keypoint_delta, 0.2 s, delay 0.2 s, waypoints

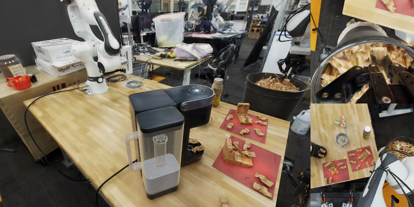R 704 313 793, -1 100 3, -91 -2 41, 16. Camera 542, -1 50 87, 100 2 0

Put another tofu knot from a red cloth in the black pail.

R529566542531499479473501505
